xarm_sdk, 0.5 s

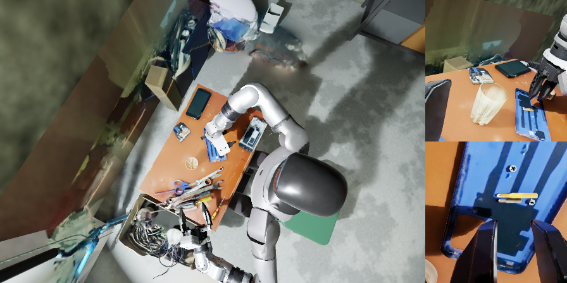R 255 -86 44, 0 0 -100, 56 83 0, 20. L 201 193 191, 65 -76 -1, -71 -62 34, 77. Camera 173 94 933, 9 -19 -98, -90 -44 0
right.set_servo_cartesian([255.4, -85.9, 43.7, 180.0, 0.2, 145.8])
right.set_gripper_position(209)
left.set_servo_cartesian([201.0, 193.0, 190.9, 91.0, -69.9, 39.9])
left.set_gripper_position(809)

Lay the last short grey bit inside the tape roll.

right.set_servo_cartesian([252.3, -88.0, 38.9, 180.8, -0.3, 146.2])
right.set_gripper_position(215)
left.set_servo_cartesian([201.2, 193.1, 190.8, 91.0, -69.9, 39.8])
left.set_gripper_position(816)
